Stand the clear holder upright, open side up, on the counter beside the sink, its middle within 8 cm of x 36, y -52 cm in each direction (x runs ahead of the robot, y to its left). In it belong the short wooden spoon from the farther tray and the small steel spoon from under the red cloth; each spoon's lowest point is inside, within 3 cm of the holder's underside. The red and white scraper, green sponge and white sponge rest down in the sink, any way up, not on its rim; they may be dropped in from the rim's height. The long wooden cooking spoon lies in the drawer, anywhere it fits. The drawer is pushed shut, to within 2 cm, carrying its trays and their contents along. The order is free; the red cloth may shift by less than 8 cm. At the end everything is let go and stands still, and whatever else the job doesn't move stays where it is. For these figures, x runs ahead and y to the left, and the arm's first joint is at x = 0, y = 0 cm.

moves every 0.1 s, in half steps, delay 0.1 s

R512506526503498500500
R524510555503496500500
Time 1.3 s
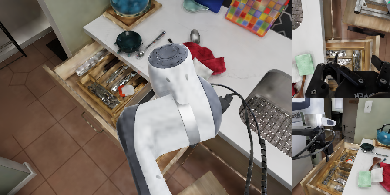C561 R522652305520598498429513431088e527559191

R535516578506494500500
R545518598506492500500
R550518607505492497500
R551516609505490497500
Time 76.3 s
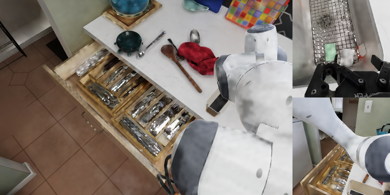C561 R608679334535588469420511441088e530572258

hold
hold
hold
R500498497
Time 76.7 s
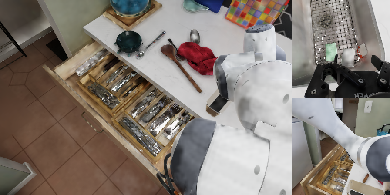C561 R608679335536588469420512441088e530572258

R498498496
R498498496
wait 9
R482460511506502505500
R466420526509502511500
R443392543515504516500
R423378558518504521500
R413404562517502523500
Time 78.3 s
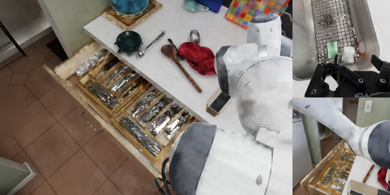C561 R605669338534590473419513443088e529570256

R411438563516502522500
R413468560513500519500
R413494560511500518500
R412506561511502518500
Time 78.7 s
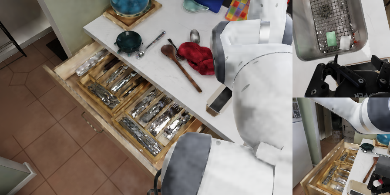C561 R591658347526595481418511444088e526567252

R411508563511504518500
R412510564511506518500
R414510568511506518500
R415514569511506515500
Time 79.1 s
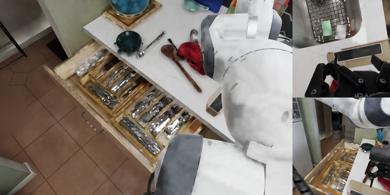C561 R580658353520597486417509444088e525568253

R417518574511506515490
R417522576512506516490
R417524579512506516492
R420526582512506516487
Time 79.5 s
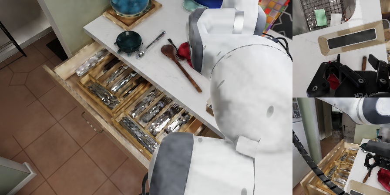C561 R566659362514599490416506446077e523569255

R422528583514504515487
R422530586514504515488
R422532586515504516484
R422532586515506516486
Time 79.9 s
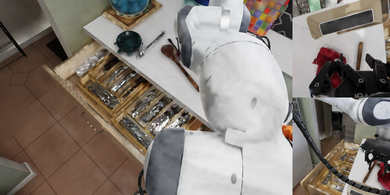C561 R556661370509599495415505447064e522571258

R422530586515506516487
R426528581512506516487
R434526575511506515491
R446524567511504512493
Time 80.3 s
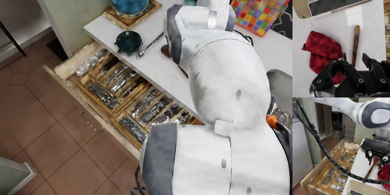C561 R543665379503600501414503448041e520574262

R464520553509504511500
R469518547508504509491
R472516544508504509491
R470514543508504509493
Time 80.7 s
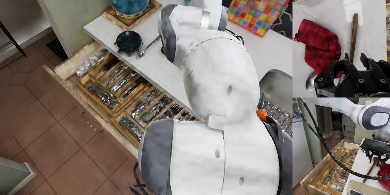C561 R539666383501600503414502449036e520575265

R472514542506504508500
R474514539506504508500
R476514537505504510500
R476514537505504510500
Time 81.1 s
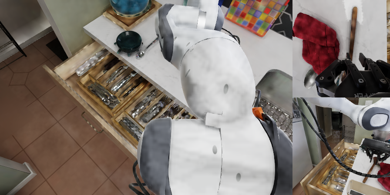C561 R536667386499600505414502449032e519576266

R476514537506504508500
R481512534505504507500
R485512529505504507500
R488510526505502507500
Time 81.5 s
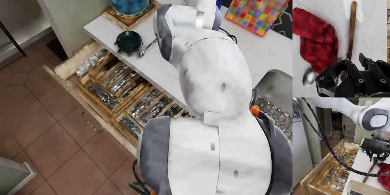C561 R535667387498600506414502450032e519577267

R490510523505502507500
R490510523505502507500
R492510522502502507500
R494510519503502505500
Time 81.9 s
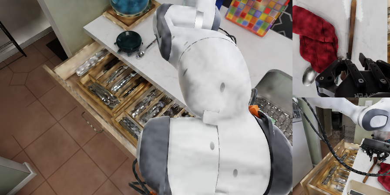C561 R534668389497600507413501450032e519578267

R498508514
R501504508
hold
R501496498
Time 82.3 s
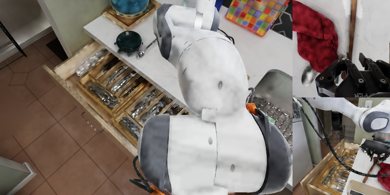C561 R533669391496600508413500451032e519579269

R501496498
R501498496
R500498494
R500498494
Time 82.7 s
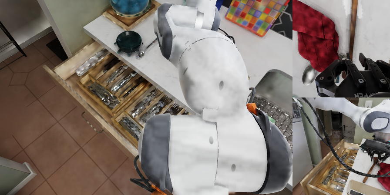C561 R533669391496600508413500451032e520579269

R498498496
R498498496
R500498494
R500498494
R501528496
R502558494
R502578494
R501580498
R500572503
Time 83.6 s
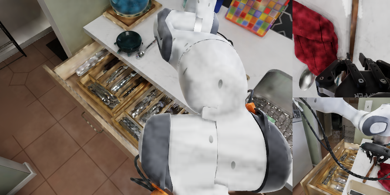C561 R533675390496600507413500451032e520580269

R499548504
R499528504
R499514504
R499506504
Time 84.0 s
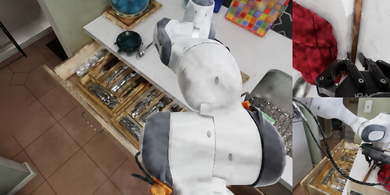C561 R534682390496600507413500451032e520582271

R499506504500500500468
R499506504500500500468
R499506504500500500470
R499506504500500500480
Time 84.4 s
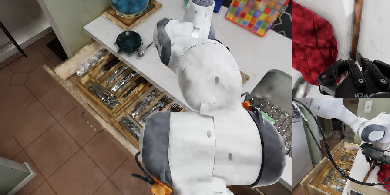C561 R533682390496600507413500451017e520582271

R499506504500500500486
R499506504500500500486
R499506504500500500486
R500506503
R500506503
R500506503
R500506503
R496476499
R492448493
R489422491
R488400484
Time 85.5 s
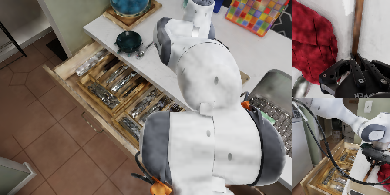C561 R533680391495600508413500451014e520581271

R490410478
R494430473
R498454475
R500470476
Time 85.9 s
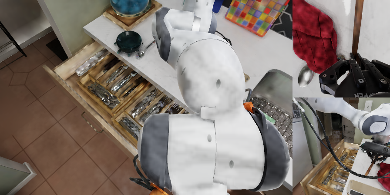C561 R532672392495599509413500450014e519580269

R500478476
R500478476
R502476480
R502480483
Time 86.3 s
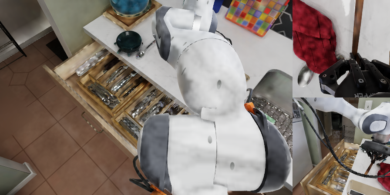C561 R531670390495600507413499450014e519579269

R503486487
R501496490
R501504493
R501508498
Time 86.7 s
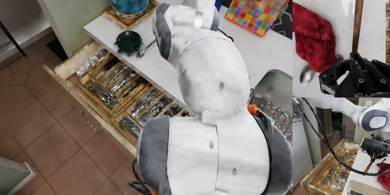C561 R531668389495600507413499451014e519578267

R502506501
R503504505
R503500505
R505500507
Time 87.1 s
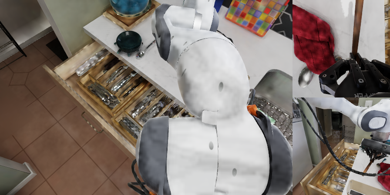C561 R531669388495600506413499451014e519577267

R505500507
R503500505
R502500507
R500500506
R499502504
R500502503
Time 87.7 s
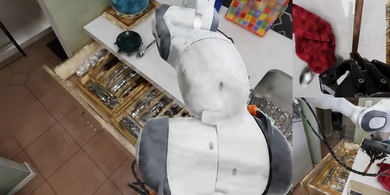C561 R532669388496600507413500451014e519577267

hold
R484502476
R468502451
R455500426500498500490
R447496406
R445490393500496500490
R446488389
